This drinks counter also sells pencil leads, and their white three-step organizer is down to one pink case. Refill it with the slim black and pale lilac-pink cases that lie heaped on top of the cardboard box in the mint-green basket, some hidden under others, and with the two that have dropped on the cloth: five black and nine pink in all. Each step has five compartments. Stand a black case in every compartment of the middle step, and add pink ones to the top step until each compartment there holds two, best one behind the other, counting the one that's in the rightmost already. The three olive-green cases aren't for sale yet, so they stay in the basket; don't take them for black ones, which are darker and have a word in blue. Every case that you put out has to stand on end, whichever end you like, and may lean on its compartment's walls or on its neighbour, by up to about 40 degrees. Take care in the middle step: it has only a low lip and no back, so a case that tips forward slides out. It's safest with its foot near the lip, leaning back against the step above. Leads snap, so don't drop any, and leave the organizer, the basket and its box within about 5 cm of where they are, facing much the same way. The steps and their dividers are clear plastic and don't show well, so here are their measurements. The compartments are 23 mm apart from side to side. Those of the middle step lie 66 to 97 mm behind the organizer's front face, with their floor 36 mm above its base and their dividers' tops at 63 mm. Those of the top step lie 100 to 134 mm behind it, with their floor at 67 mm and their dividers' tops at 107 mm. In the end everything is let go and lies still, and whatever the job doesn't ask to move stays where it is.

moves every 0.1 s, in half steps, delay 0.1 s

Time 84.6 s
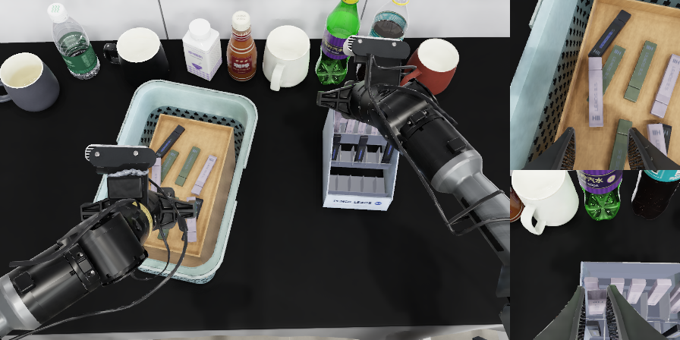C566 R543666358493578562600510499013 L467667315500583555600499503036

R498506504 L498506498
R498504502
hold
hold
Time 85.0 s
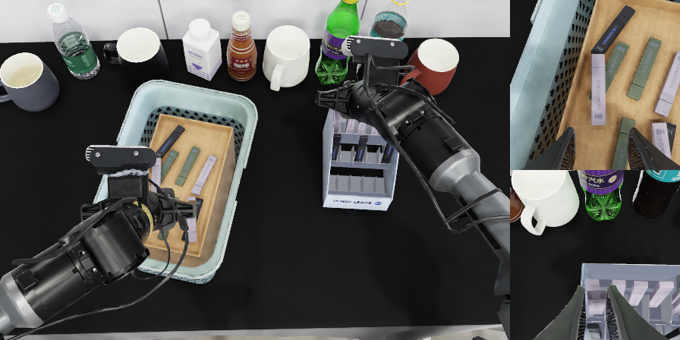C566 R543667358493578562600509499013 L467668315499584554600499504036

hold
R496510500 L499502512496500500491
R492520500498502500500 L499506522494500500491
R492530500 L498516538488500503495
R496536498 L499522550486502503500
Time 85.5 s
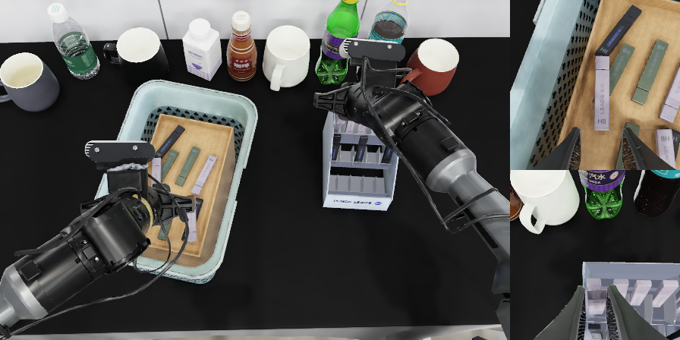C566 R542669358493579561600509499013 L466669317497586551600500506028

R500544498 L504528538490504503500
R500552498 L507530522494504500500
R500546500 L509524511
R500538500 L508520506
